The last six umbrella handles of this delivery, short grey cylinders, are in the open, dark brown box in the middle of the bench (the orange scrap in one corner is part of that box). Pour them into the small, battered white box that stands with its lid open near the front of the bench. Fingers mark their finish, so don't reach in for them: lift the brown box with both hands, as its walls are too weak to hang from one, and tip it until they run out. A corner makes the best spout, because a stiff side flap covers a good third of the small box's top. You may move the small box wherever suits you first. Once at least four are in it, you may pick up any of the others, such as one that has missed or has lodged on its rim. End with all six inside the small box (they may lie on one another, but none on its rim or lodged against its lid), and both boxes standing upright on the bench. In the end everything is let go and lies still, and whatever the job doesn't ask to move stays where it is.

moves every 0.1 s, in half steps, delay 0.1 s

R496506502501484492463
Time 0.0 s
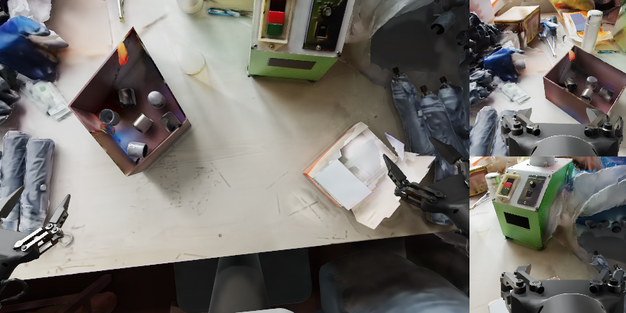C587 R577635263469556576593502536090e606566117 L413636240515559579599494485089e428589100

R489510505501470486463
R491516507502462480472
R489516507504462480491
R491516507502462480500
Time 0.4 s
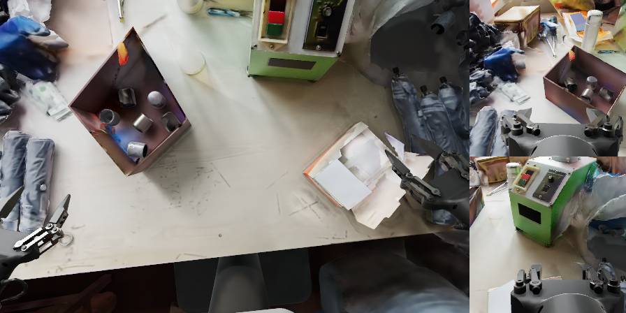C587 R575637264460558570584493554054e614564123 L413636240515559579599494485089e428589100

R489516507502462482500
R489514509502460482500
R489516507502462480500
R489514509504462480500
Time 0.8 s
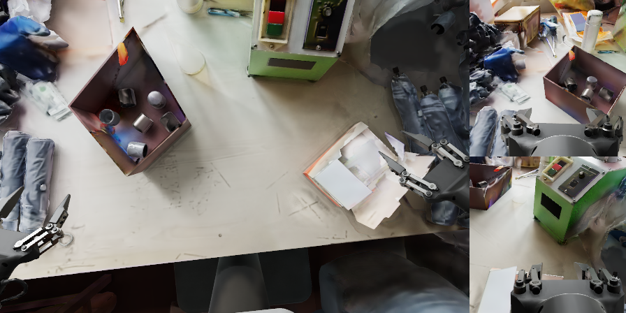C587 R573640265450563559565482574053e624560133 L413636240515559579599494485089e428589100

R487514509502462482500
R489516509502462480500
R489514511504460480500
R487514509502460482500
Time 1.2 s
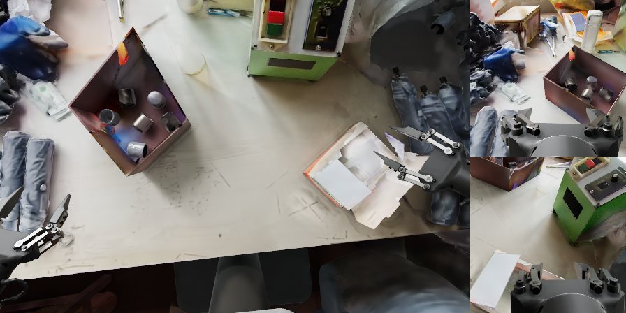C587 R570643267445569546540473588053e632558146 L413636240515559579599494485089e428589100

R489514509502462482500
R487512511504462480500
R489512511504462480500
R487512511504460482500
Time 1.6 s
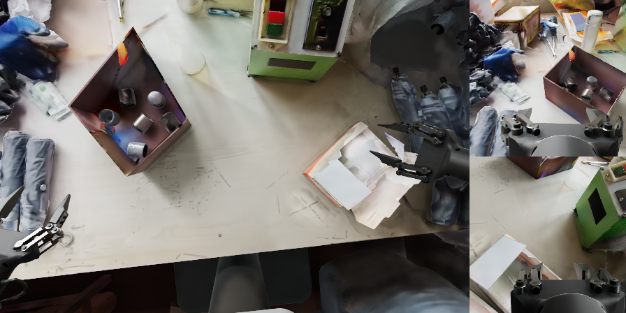C587 R568646268443576532512469594053e638555160 L413636240515559579599494485089e428589100

R489512511504462482500
R489512511504462480500
R487512509504462480500
R487510511504460482500
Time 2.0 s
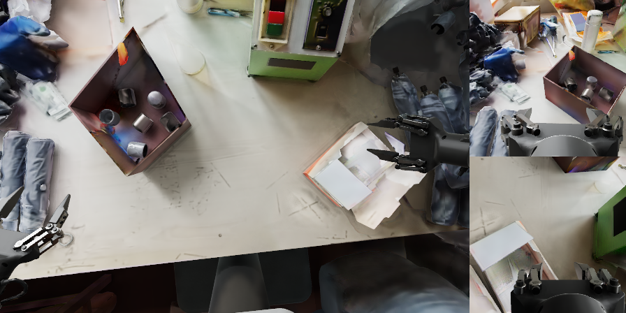C587 R566649269447583519483467593053e641552174 L413636240515559579599494485089e428589100

R487510509502460482500
R489512511502462482500
R487512509504462482500
R489512509504462480500
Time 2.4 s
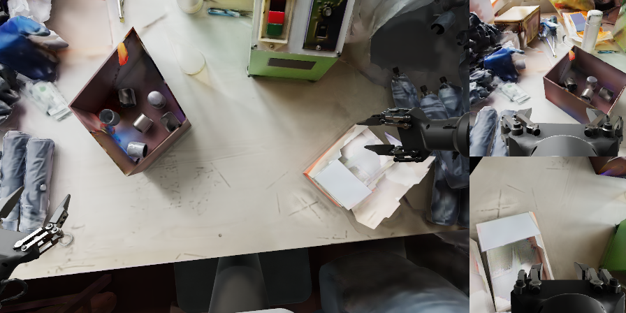C587 R564651270454588507455470584053e642548189 L413636240515559579599494485089e428589100

R489512505504460480500
R491506505501476490500
R496502504500492498500
hold
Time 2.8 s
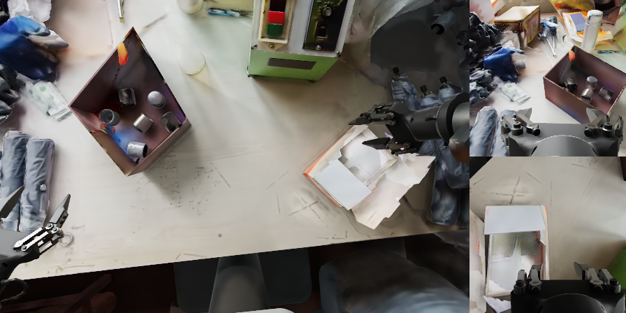C587 R562653271462592500436473572053e641545200 L413636240515559579599494485089e428589100

hold
hold
R494528495
R489554491
R491568485
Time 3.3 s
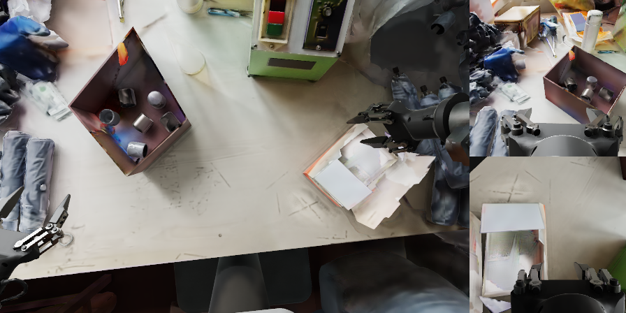C587 R562656272461592501436472572053e640545202 L413636240515559579599494485089e428589100

R493566489
R495558493
R495550493
R497538494498500498483
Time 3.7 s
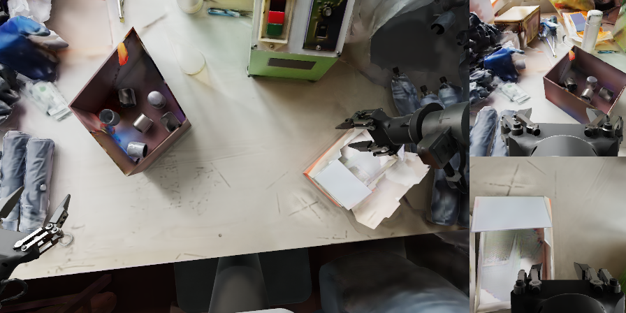C587 R560667271461592501436472572053e639545209 L413636240515559579599494485089e428589100

R498532496498500498483
R498518496498500498460
R500510498498498498461
R498502498500498500472
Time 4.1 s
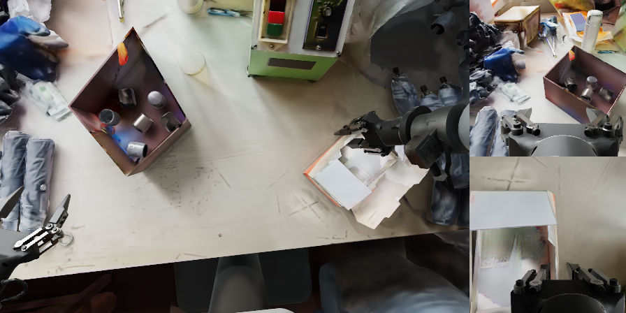C587 R560672270462593500436474572018e637545213 L413636240515559579599494485089e428589100

R500502498500500500492
R500502498500500500493
R500502498500500500493
R500502498500500500493
hold
R488486497500498500493
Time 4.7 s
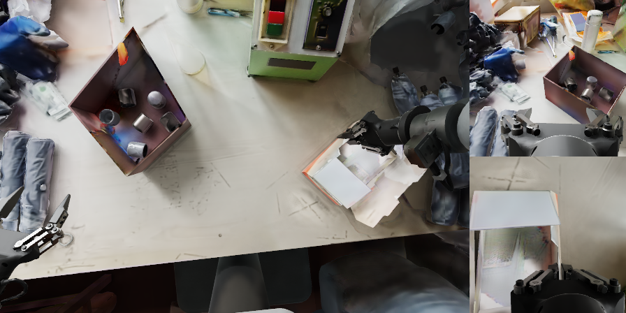C587 R560672270462593500436474572008e637545214 L413636240515559579599494485089e428589100

R476472494500494500493
R446472493500486502494
R426478499502480502494
R408488495502474500494
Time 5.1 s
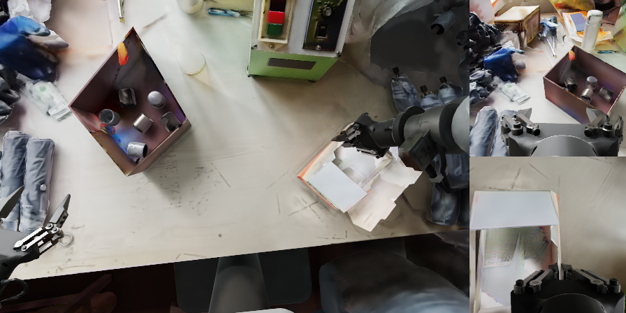C587 R554669269462593498432474568008e636544216 L413636240515559579599494485089e428589100

R400492493500474500494
R397496488500474500494
R399496489500472500494
R401498485500472500494
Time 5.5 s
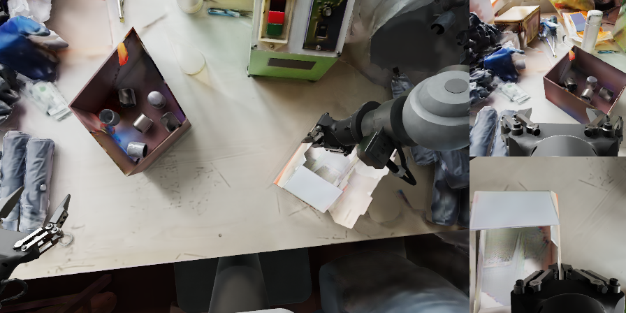C587 R535668267463593492422474557008e628543232 L413636240515559579599494485089e428589100

R407500487500474500494
R427506489500480500494
R444512493500484500494
R470518497500490500494
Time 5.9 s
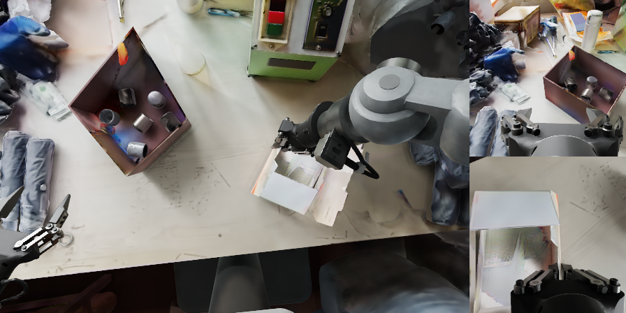C587 R520669264465593486414474544008e618544245 L413636240515559579599494485089e428589100

R484520500
R494512501502498500534
R496504500500498500534
R498500500500498500528
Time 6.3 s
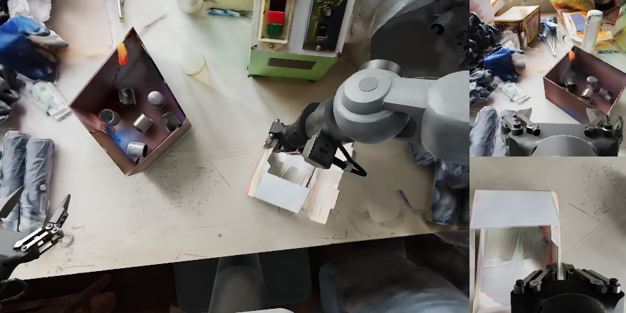C587 R517672264465593485413474542022e614545249 L413636240515559579599494485089e428589100

R500498502500500500509
hold
hold
hold
R502470502500500500505 L506506527500506500460
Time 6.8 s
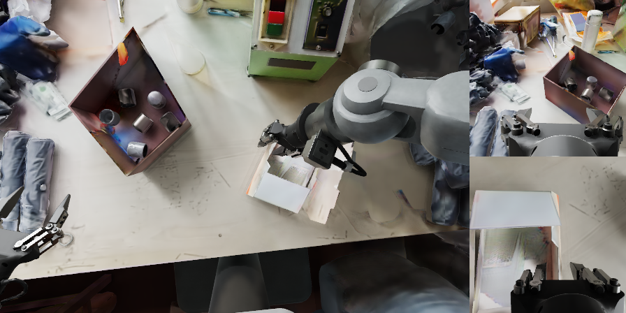C587 R517672264465593485413474541040e614545248 L413636240515559579599494485089e427589101

R506442505500500500505 L511512553500512500460
R489414513494504503500 L515516578500518500464e393528568
R474402518487510505500 L516518586500520500483e380520581
R445406529483512506500 L517522596498522500494
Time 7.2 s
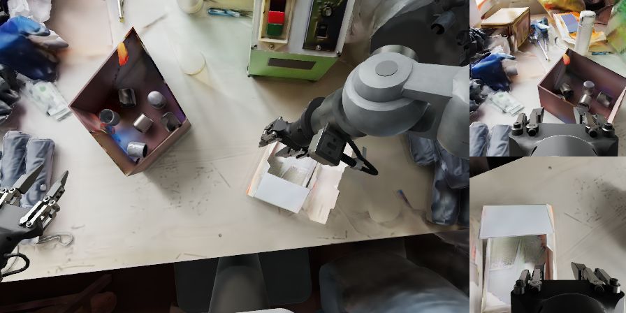C587 R516661263465592481414476545044e615541247 L415638252523559578597494476048e413594111

R425414533479514508500 L521524602498522500500
R400440535477512508500 L520522608500522500500e390504626
R388460534477512506500 L520524608498524500500e393486633
R381486527475512506500 L514528608498524502500
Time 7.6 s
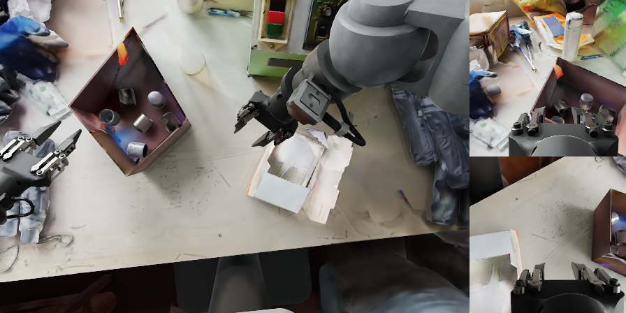C587 R501646268457585470420480557044e608538253 L420641272535559573592494461045e392597134

R378502521475512506500 L518528606498524500500
R390518516475512506500 L517528596498522500500e454490626
R399522511477510506500 L512526587500522502500e467490617
R419526508478510504500 L509526571498520502500
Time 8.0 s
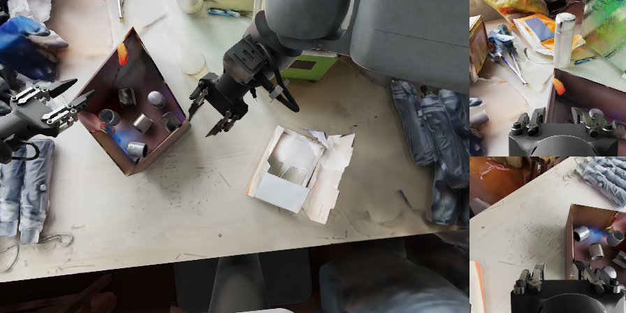C587 R479646273450577461427488568044e591544264 L424646293547559565584494445045e380596159

R429526505480510504500 L508526561498518502500
R460518502488506503500 L505514537500508500500
R484508499 L499506514
R496500500
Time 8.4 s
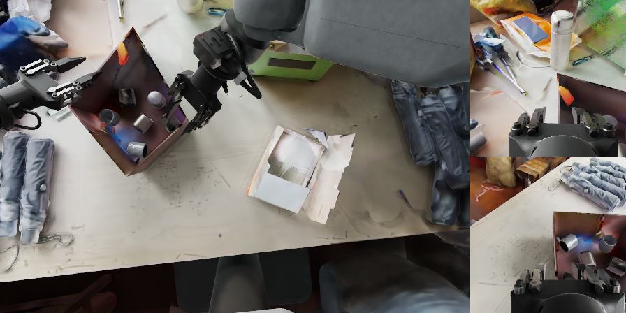C587 R469650274447572455431494573044e582551267 L425649303553560560578494438045e379597173

R496498500
R496498500
hold
hold
hold
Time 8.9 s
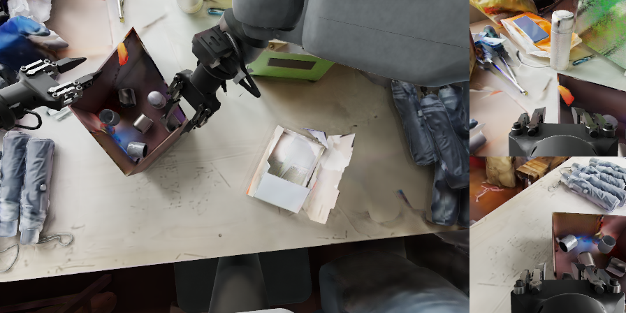C587 R468650274446571455431494573044e581552268 L425649303553560560578494438045e380597173

hold
R494522495 L506522505
R491544491 L509544507
R493552487 L509550507
R495546489 L505540509
R495536493500500500488 L501530508500500500487
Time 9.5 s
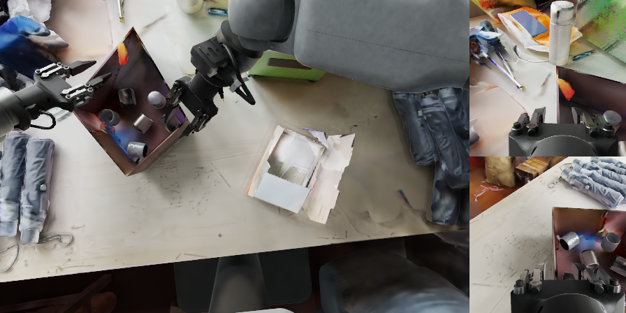C587 R466657272446571455431494573044e579555268 L427657304553560560578494438045e382600175

R497530494500500500488 L503526506500500500487e501500510
R500518496500500498460 L500514504500500502460e495494508
R502508498500500498466 L498504500500500502465
R502504502502500500478 L494498501500500500477
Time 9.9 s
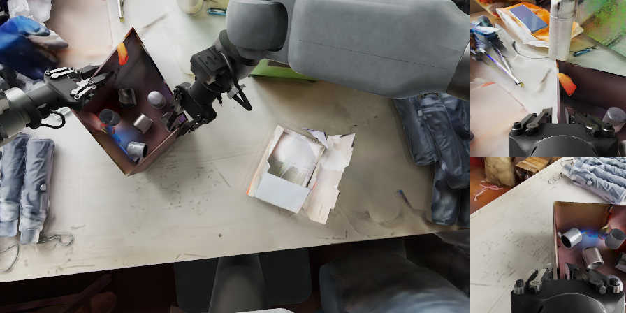C587 R466661271446571454431494573014e577558268 L428661305553560560578494438014e382601176

R502502504
R502502504
R502502502
R502502502
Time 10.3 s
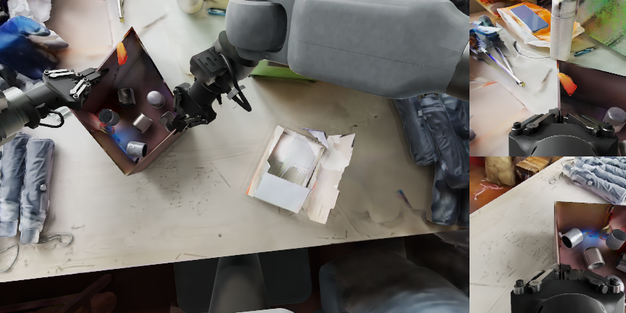C587 R465661271446571455431494572005e577558268 L427661305553560560578493438005e382601176

R502502502
R504502502
R504502502
R502502502
R502502502
R502502502
R502502502
R502502502
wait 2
R506484503504500498497 L504476498504500500496
R510466501508500499497 L506454499508500501496
R516452500518500500497 L514426495520500502496
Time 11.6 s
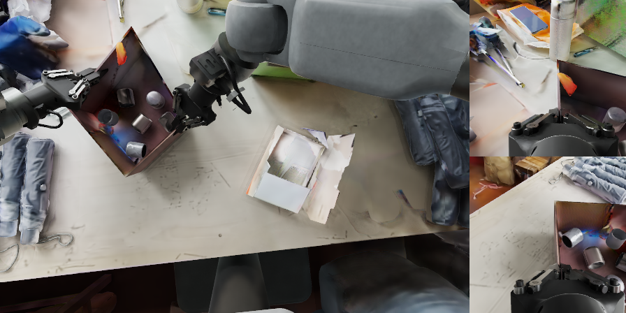C587 R465659271446572456431493572005e579556268 L427659305553559561578494438005e382600175

R520450496526500500497 L521414492528500501496
R535442493532500501497 L535400487532502499496
R547434492534502501497 L549390487536504499496
R560432498536504501497 L563388488538504500496
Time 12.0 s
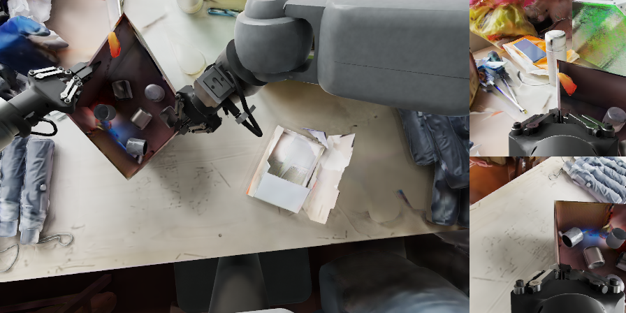C587 R470650270446579471432479570005e589546264 L432642304552547571578507438005e380597167

R568436500536504501497 L573392489536504499496
R578442503534504501497 L583400492536506499496
R584446508534506501497 L589404492536506499496
R592452509532508499497 L597412493534506499495
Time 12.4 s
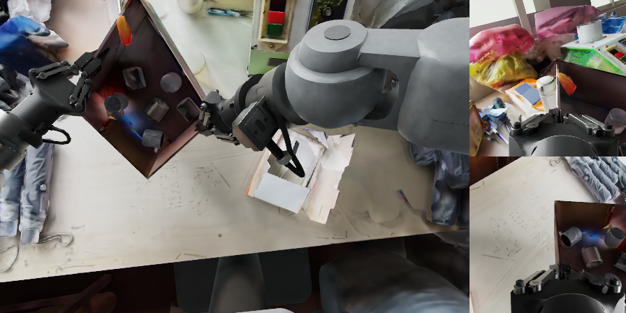C587 R483638271445583494434461563005e607537254 L446622302555528579576524439005e382598161

R595458511532508499497 L603420496534506497495
R601466517534508501497 L609428496534508497495e549554513
R603470518532508503497 L611432494534508499495e554556519
R607478518530508505497 L613440495534506499495
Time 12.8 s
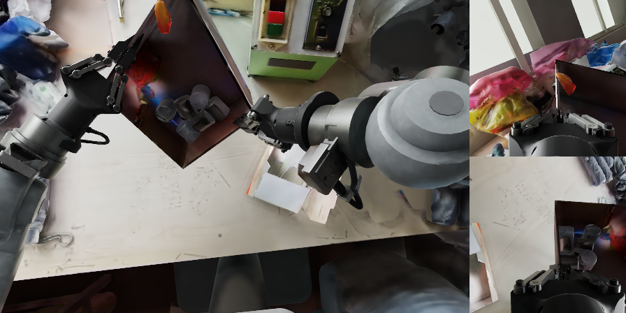C587 R502631274445582516435446554004e625535234 L466608302559509581572539443006e389606162

R607482520531508507497 L615444495534504501495
R611494520531510507497 L619456491532504503495
R610498522531508509497 L620460489534504503495
R612506525531508511497 L622470485534504503495
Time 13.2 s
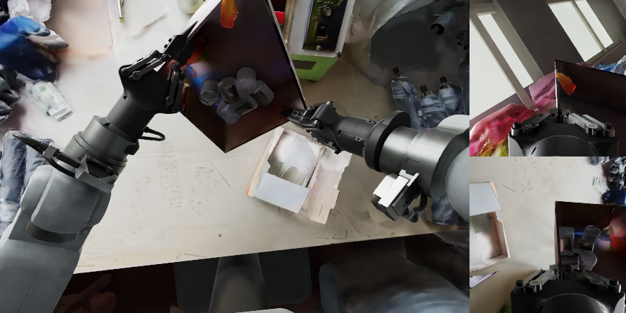C587 R523629279443574536439433541005e640544203 L488599302561491579569554452006e400616168

R612514525533508511497 L622478481534502505495
R601518519529506509497 L607490478530502503495e571538513
R589520516528506507497 L591498476528502503495e564530506
R567518512524504504497 L566502478524502500495
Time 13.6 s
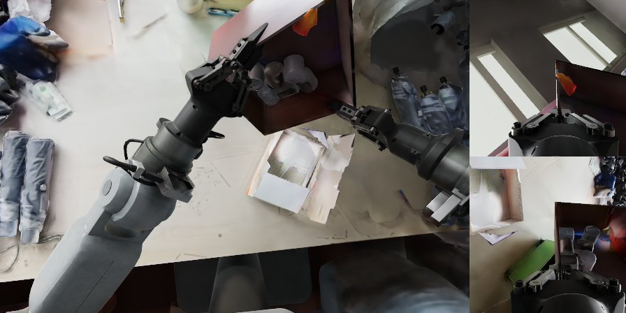C587 R542631283440559553444421524004e641553174 L510594298563475574566568467005e412623173

R555518509520504502497 L552506479518500498495
R539510508516504500497 L534506483516500498495
R531508507514502499497 L526506484514500499496
R518504506508502501497 L513502491508498499496
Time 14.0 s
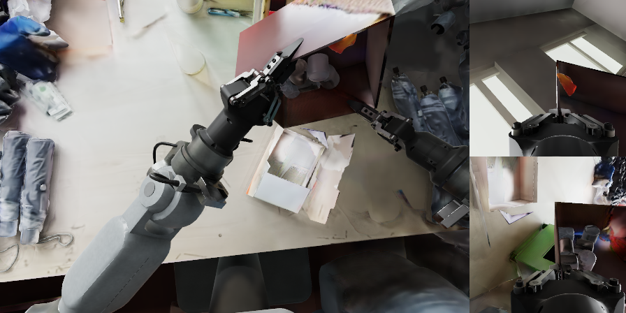C587 R552634285440551562445418514004e640554165 L520595294564465569565572476005e418626173

R508502505 L504502498
R503496506 L498496502
R501494506 L496494502
R501492506 L496494502
